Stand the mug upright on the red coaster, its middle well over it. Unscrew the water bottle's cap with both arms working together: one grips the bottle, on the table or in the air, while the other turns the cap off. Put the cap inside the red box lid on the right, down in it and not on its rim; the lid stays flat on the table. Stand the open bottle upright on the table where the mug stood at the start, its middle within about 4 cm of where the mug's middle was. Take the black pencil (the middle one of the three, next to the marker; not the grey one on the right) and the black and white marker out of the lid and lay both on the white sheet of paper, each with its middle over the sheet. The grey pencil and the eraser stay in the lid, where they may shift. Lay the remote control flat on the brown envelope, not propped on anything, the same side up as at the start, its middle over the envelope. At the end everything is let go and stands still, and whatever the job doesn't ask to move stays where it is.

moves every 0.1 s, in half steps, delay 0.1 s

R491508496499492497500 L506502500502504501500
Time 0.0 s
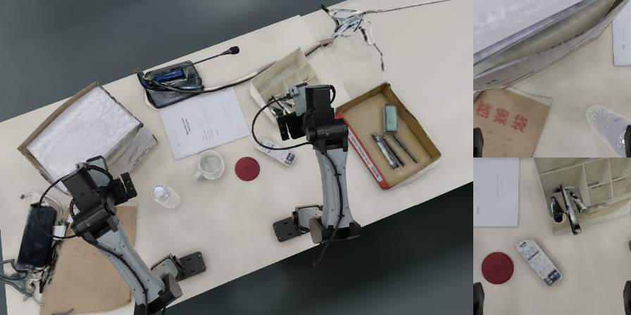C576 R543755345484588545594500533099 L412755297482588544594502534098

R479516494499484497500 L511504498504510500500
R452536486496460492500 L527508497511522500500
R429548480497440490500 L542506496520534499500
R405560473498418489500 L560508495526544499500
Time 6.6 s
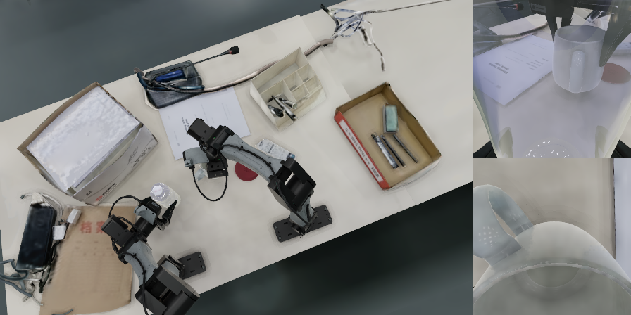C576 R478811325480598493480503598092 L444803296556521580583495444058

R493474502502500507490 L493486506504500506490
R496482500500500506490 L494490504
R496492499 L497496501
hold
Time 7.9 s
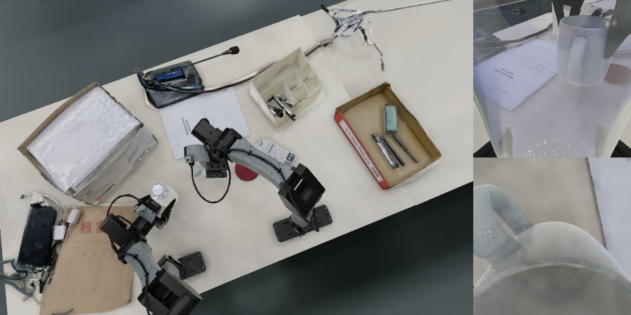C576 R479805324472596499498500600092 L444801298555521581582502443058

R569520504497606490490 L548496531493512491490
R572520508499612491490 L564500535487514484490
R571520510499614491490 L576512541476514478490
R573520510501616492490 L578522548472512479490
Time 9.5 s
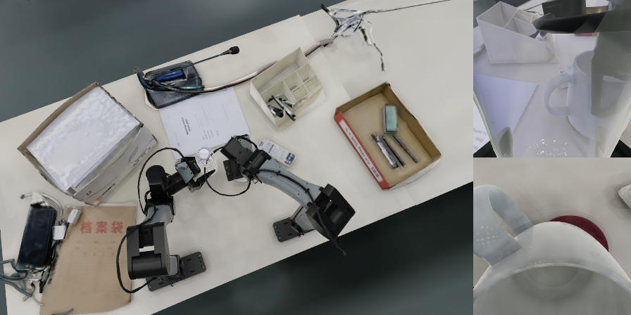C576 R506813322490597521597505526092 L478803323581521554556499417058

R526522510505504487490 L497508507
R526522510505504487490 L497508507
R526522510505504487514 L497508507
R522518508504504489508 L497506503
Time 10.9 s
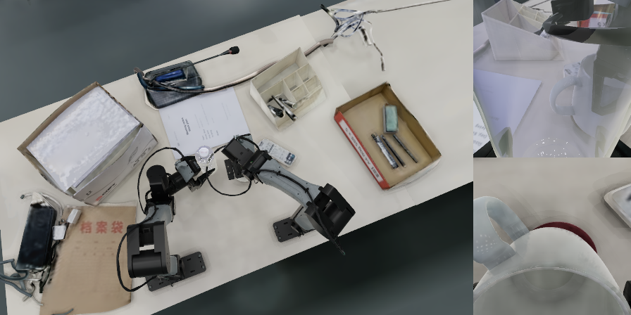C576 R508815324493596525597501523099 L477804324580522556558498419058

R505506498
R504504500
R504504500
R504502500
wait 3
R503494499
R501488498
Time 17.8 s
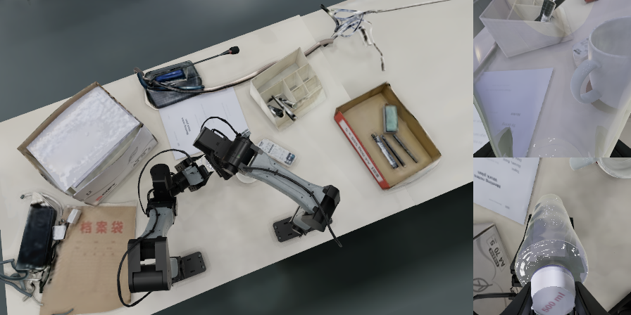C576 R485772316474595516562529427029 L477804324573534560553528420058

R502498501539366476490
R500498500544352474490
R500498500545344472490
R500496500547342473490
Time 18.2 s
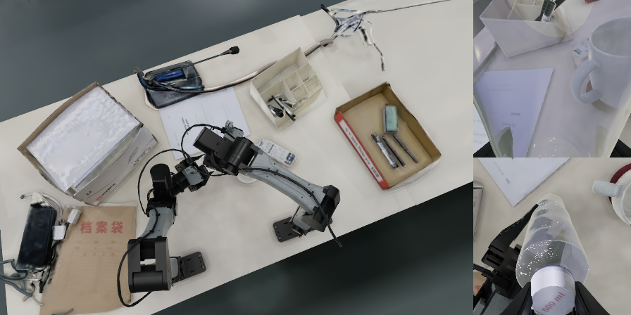C576 R485772317474595516594529481029 L477804324573534560553528420058

R500496500547340471490
R500496500547340471490
R500494500547338471490
R499496497545338470490
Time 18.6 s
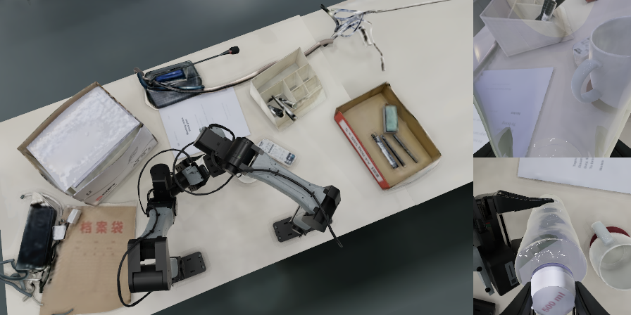C576 R486771317474595517582512556029 L477804324572534560554527420058

R499498497545338470490
R497498497544338469490
R497498497544338469490
R497498497544338469490
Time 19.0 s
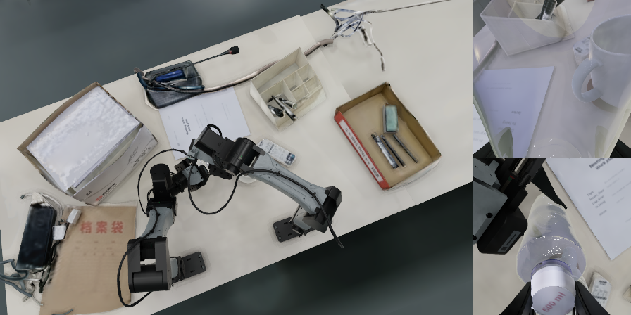C576 R486770318474595518518486597029 L477804324572534560554528420058

R497496497544338469490
R498496495544338469490
R498496495542342469490
R498496495541344470490
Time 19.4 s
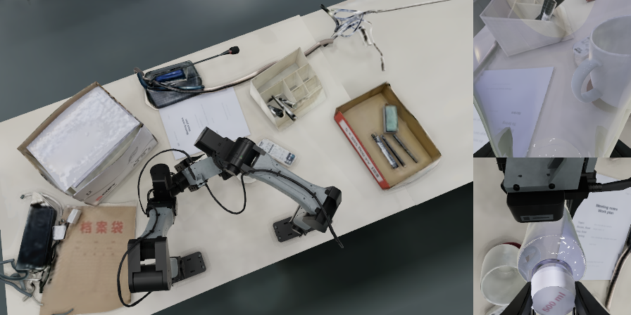C576 R485770318473595518443469577029 L477804324572534560553528420058

R497494497533372476490
R496494499526398482490
R497486497515436489490
R502478494507462492490
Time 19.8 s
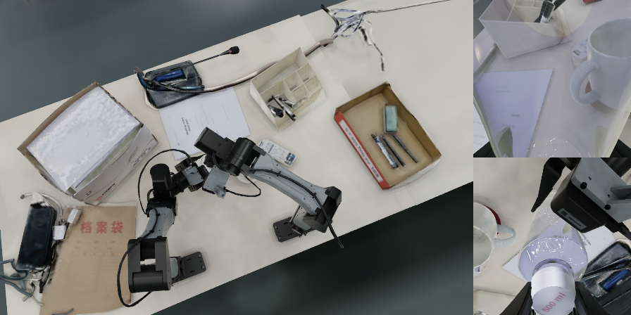C576 R485769317473595518408469525029 L477804324573533559553528420058

R502474494501480496490
R500476496501488498490
R494486498498492499490
R494494500
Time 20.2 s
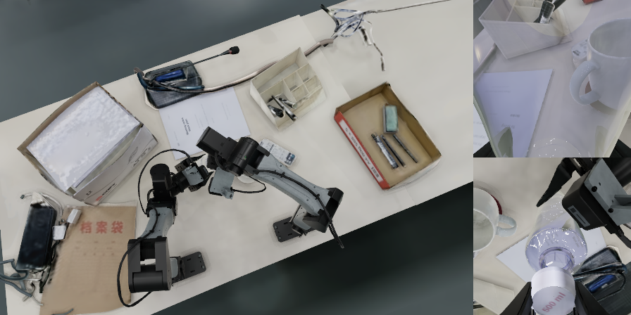C576 R487765316473595518405471514029 L477804324573533559553528420058

R491500501
R491502501
R491504501
R492506499
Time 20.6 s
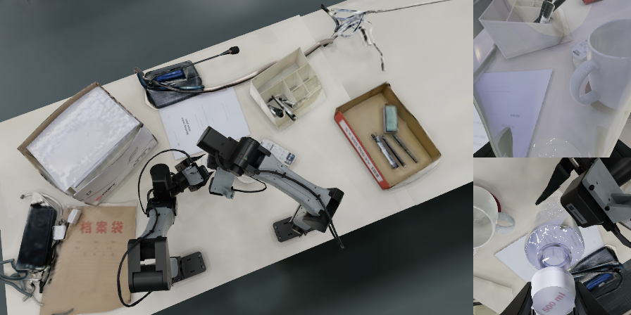C576 R487764316473595518405471513029 L477804324573533559553528420058

R494504500
R496502499
R497500497
R497500497
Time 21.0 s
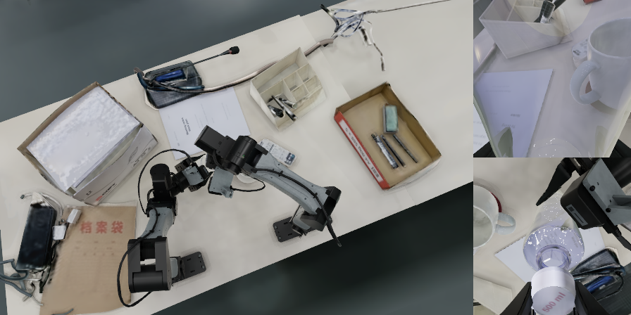C576 R486765316475595517405472512029 L477804324573533560553528420058

R497500497
hold
hold
hold
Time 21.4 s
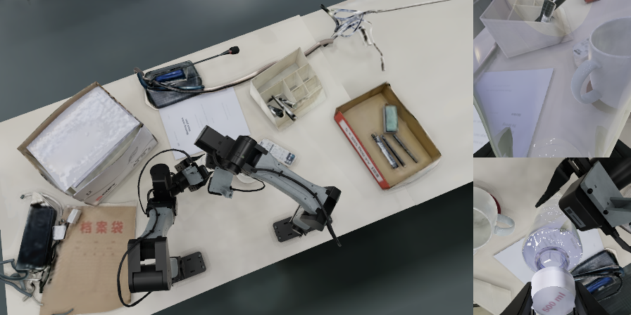C576 R486765316474595517405472512029 L477804324573534560553528420058

hold
R507498503
R517494506
R543496516499514502490
R569496528499524504490
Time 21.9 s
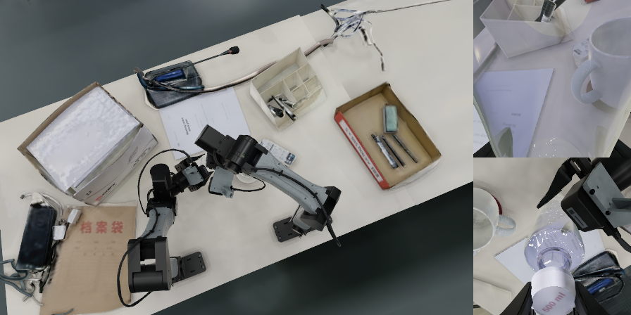C576 R487765317474595516405472513029 L477804324573534560553528420058

R607508538496550505490
R628518546495570507490
R640532553493592508490 L500502500499500497490
R643544558492604510490 L500502500498500495490
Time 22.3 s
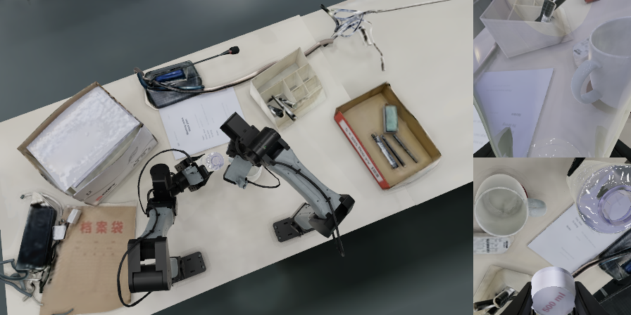C576 R505767324479596520412472539029 L477804324573534560553528420058

R647552559490612509490 L501502498492500486490
R647552559490614509490 L503506497486500480490
R647550559490610509490 L505508493480502473490
R647550557489608511490 L504510491476502467490
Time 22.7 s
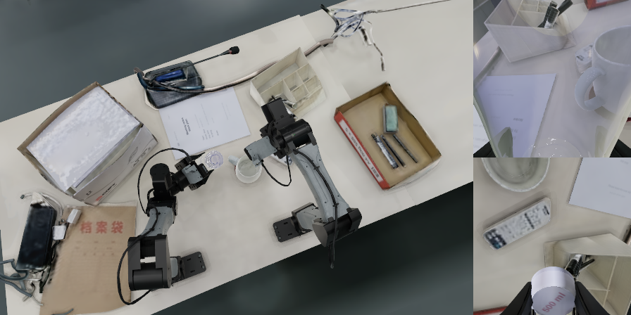C576 R530775336489596524451473583029 L477803325574530560555526420058

R645552557490600515490 L502512488474502467490
R644556556489594519490 L506514485470504465490
R640560554486586525490 L506518485473504471490
R637558556488582527490 L506520485478504475490
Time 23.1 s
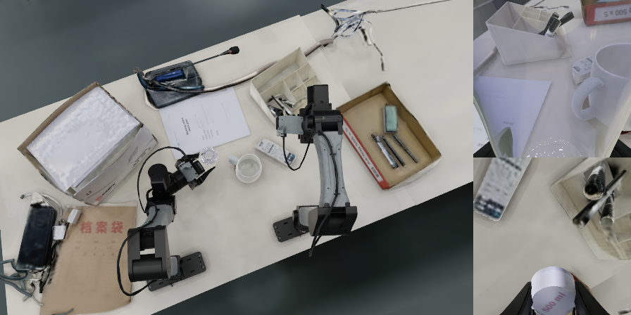C576 R556782347496597524505476597029 L477803326578524558558511419058

R636552559491580529490 L503524486481502482490
R635540568496580528490 L501530485483502487490
R636534570498580527490 L500532487488502491490
R638536571498582527490 L500532489491502495490
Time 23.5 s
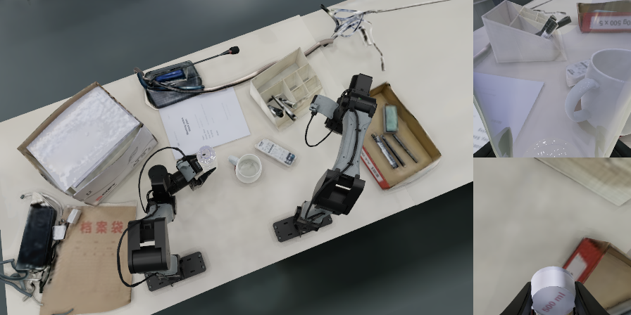C576 R581792356492598518549488586029 L478805325579521557558502418058

R630546568497576525490 L500532489491502496490
R624554561498572523490 L500526489493502497490
R599574550497554518490 L501520492
R581588539499540515490 L499516491
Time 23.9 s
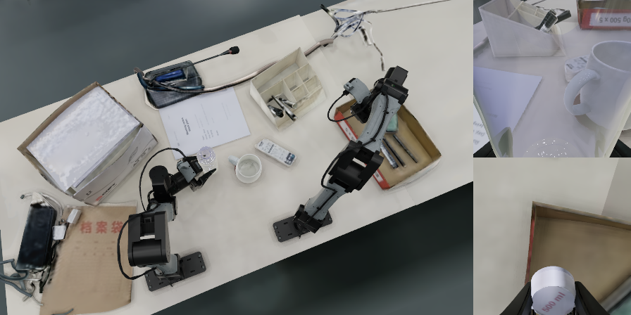C576 R604802367489597519579497561029 L478808325580522556558500418058

R555598529501522509490 L499514491
R537602520502512505490 L499512491
R516594508501508503490 L501510492
R500594494496506505490 L501510492
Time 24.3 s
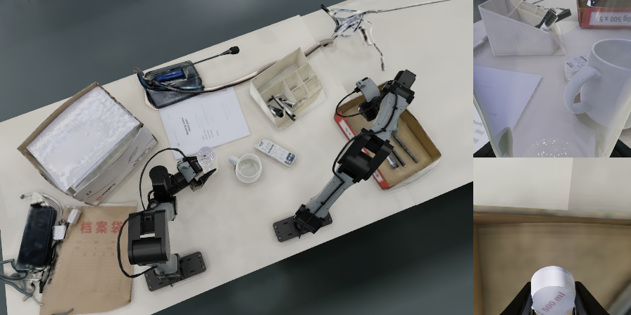C576 R615817373489597523586498552029 L478809325580522556558500418058

R496578488493504506490 L499510491
R494564487495504507490 L499510491
R496542488496504505490 L500506494499502497540
R496530488496504505490 L501504496498500499540
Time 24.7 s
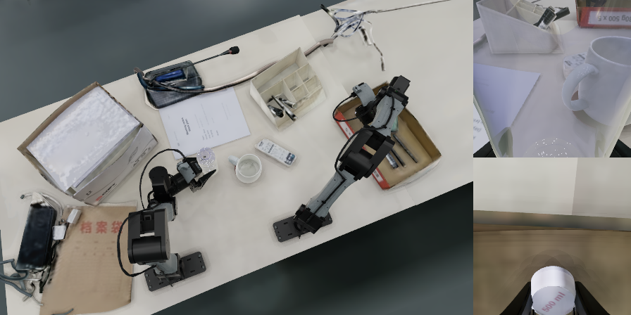C576 R615827373488597522586499551029 L478809324580521556557499418064

R497522490499504504490 L501506496496500499527
R497522490499504504490 L499506497
R498520489497504503490 L500506500
R498518489497504503490 L500504500
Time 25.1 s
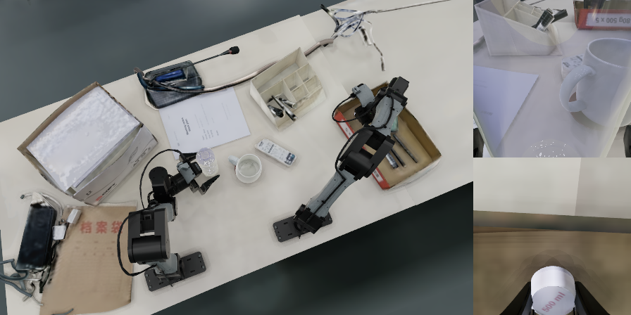C576 R614828373488597522586499552029 L478809324581521555557499418098

R499518491497504503490 L500504500
R499518491497504503490
R499514491499504504519
R498512493499504504519
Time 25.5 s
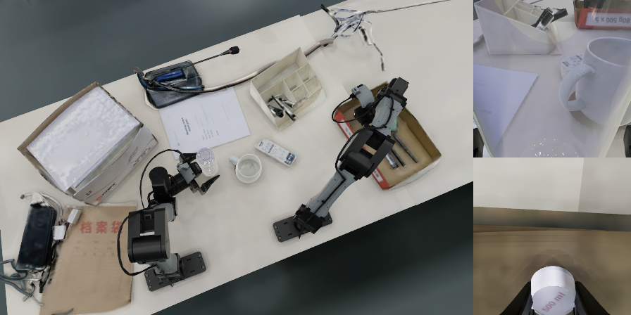C576 R614829372487597521586500551030 L478809324581521555557498418098

R500506496499502502515
hold
hold
hold
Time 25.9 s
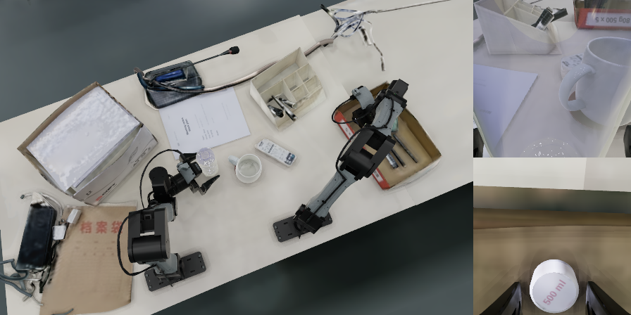C576 R614830372487597521587501550046 L478809324581521555557498418098

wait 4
R500494500 L494496498499498502500
R501488498 L489492494
R505470493 L479474488502496507500
R508452490 L467450486505494510500
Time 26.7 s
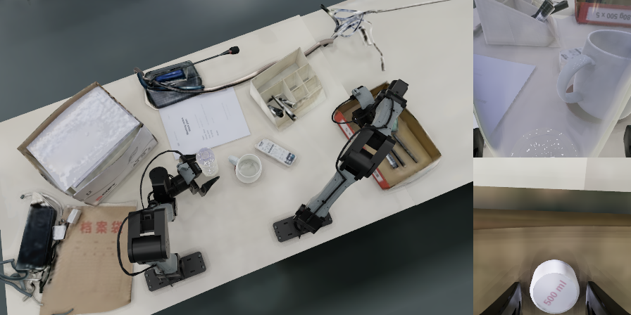C576 R614830371487597520587501550046 L477812322580525554558492419098

R519434477 L454432485510490514500
R534416472508500495500 L442426489511488517500
R551414451510498491500 L415426505501478513500
R563412434513496488500 L391420523495468513500
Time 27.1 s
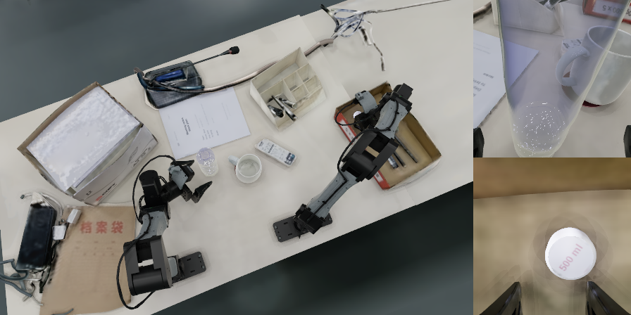C576 R616828365483597516588508547046 L469808317575535557564483425098

R566428414512494490500 L359412528484454509500
R559448398509492493500 L340410521473446505500
R552464400507488494495 L334402498468440501500
R545468408507486494495 L340396477465436497500
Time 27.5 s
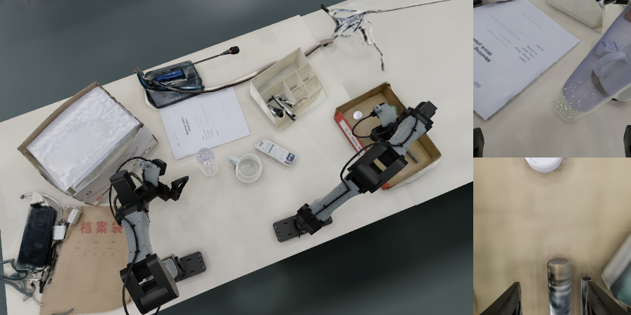C576 R628822349485597519589505544045 L447800316559550564581463454098

R533472433507486492493 L349394452467434498500
R524474453507488492495 L355394437468434501500
R510472478505488491500 L355402426471430508500
R504472495505490491500 L352410423476428519500
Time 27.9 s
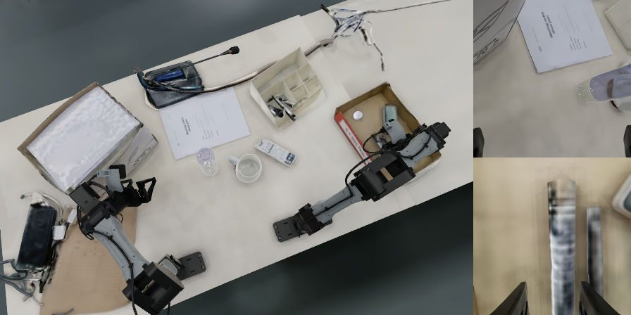C576 R633824337484597519589506546037 L423787305539565565586449501098

R500470500505492491500 L353418413476426525500
R499468502505494491500 L355420403475422527500
R501466503505494491500 L367420386474420529500
R505464504506494489500 L377420371472416528500
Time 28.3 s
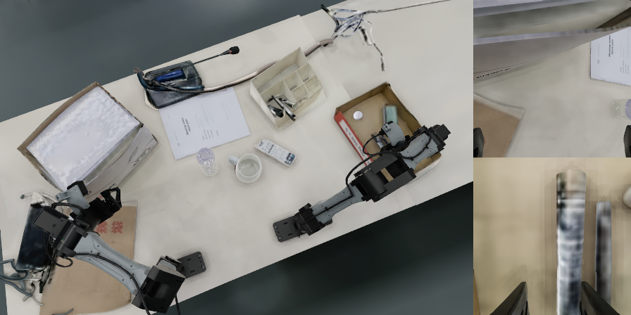C576 R633825336482597519588507548037 L400777290506578563579458544098

R507464505506496489500 L399416353471414526500
R505470504505496491500 L411412343471412526500
R503482503 L435408332469410525500
R499496502 L452406326469410525500
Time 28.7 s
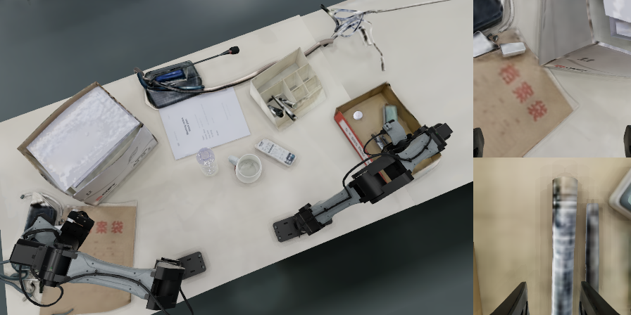C576 R634820337486597521587502549037 L383767267474586544552474581098

L477404323469410525500
L494402323470410523500
L510412348473422522500
L515424375476434519500
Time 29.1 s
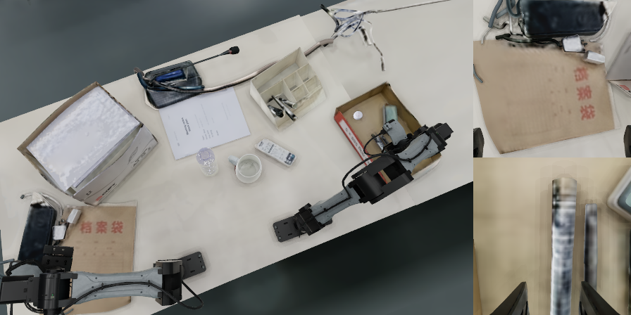C576 R634820337486597521587501550037 L379755239455588512509491599098

L515446420484456515500
L510458450489474513500
L507468475492486510500
L505470487494492511500
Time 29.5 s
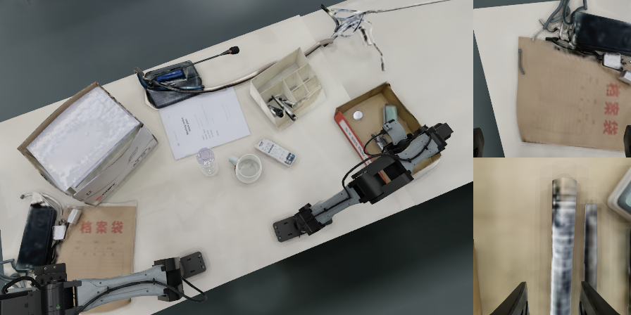C576 R634820337486597521587501550037 L380750227451587495487498599098

L504472491496496511500
L502474494496498509500
L502474494496498509500
L502474494496498509500
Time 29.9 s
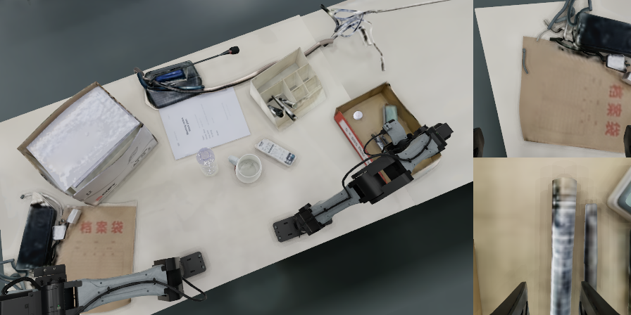C576 R634820337486597521587501550037 L380750226451587494485499599098

L503480497497498507500
L503486497498498506500
L503490499
L503492499
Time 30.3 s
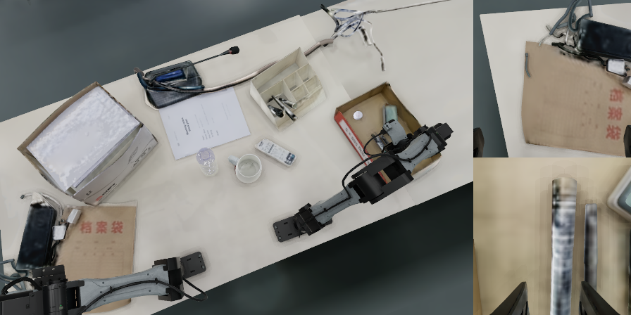C576 R634820337486597521587501550037 L380747225449585492485500599098

L502496501
hold
hold
hold
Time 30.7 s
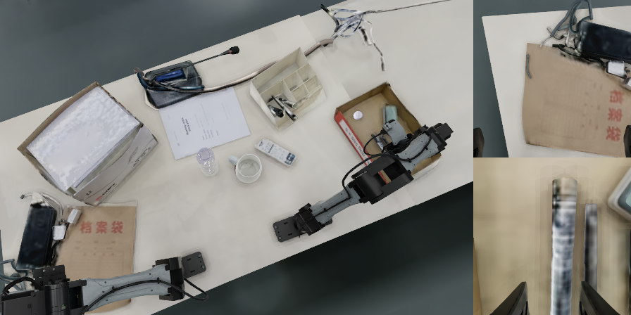C576 R634820337486597521587501550037 L381747225448585492484500599098

hold
R506508496500504500500
R509514493500508500500
R506524496499508502500
R504532495499506502500
R501540498499504504500
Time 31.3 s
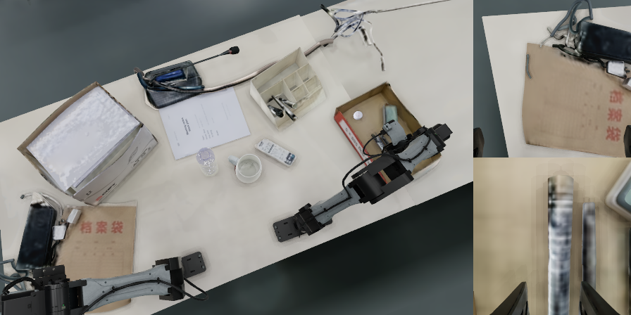C576 R634822337488597522587500549037 L381747225448585492484500599098

R496546500496504505500
R496548500496504505500
R493552502495502507500
R490548498495502509500
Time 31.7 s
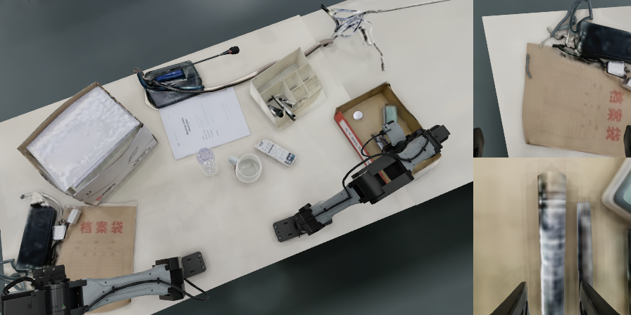C576 R635825338491597524588497547037 L381746225448585492484500599098

R491542496495502509500
R493534497495502509500
R494530498495502507500
R494528498495500507500
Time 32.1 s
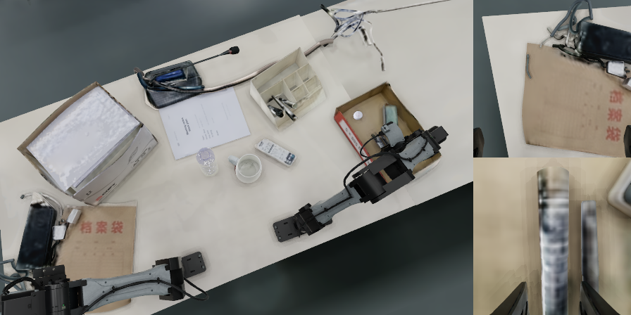C576 R635827338490597524589498547037 L381746225448585492484500599098

R494528498495500507500
R492528499495500507500
R494522500496500505500
R497510501
R499504502
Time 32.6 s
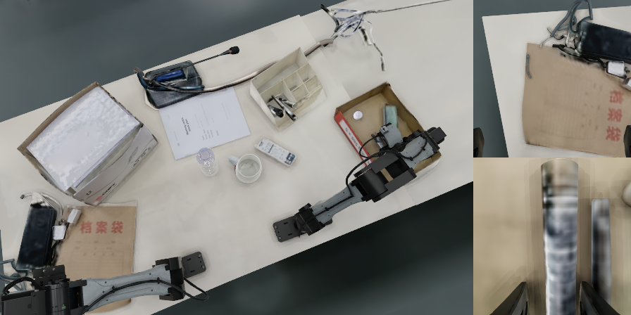C576 R634830337487597522589501546037 L381746225448585492484500599098

hold
hold
hold
R502500501500500500464
R502500501500500500464
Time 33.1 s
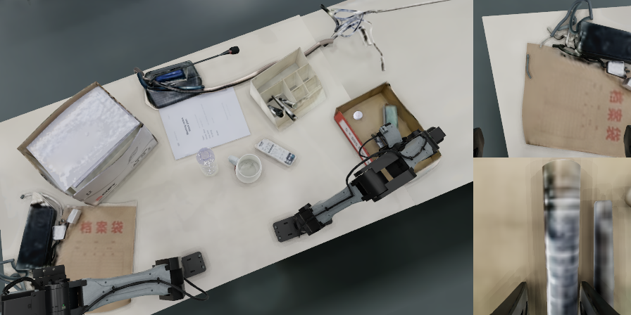C576 R634831337487597522589501546029 L381746225448585492484500599098

R500500500500500500482
R500500500500500500482
R500500500500500500482
R500492500
R500482500
R497448501
R497414503
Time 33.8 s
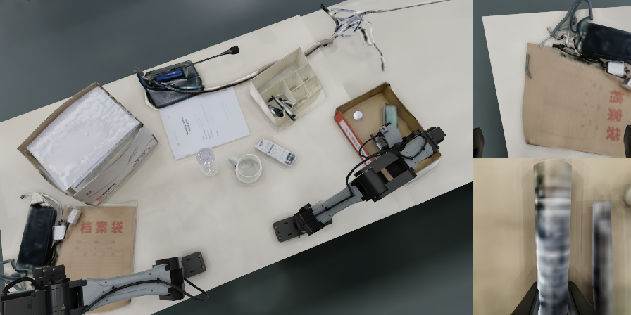C576 R633830337486597521589503546020 L381746225448585492484500599098

R500380511505500493490
R501352513507500488490
R505366515510500485490
R510394512510502485490
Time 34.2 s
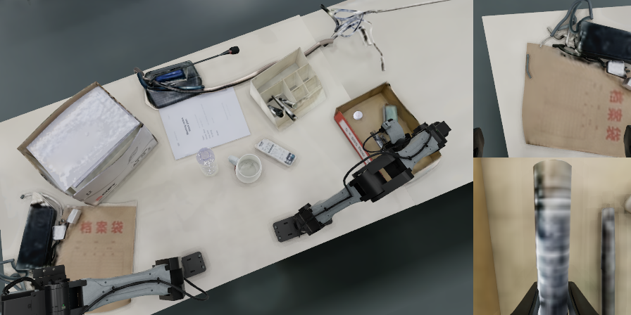C576 R631818337482597518588508547020 L381747225448585492484500599098

R507434505509502488490
R504458501505502491490
R504462501505500491490
R504462501505500491490
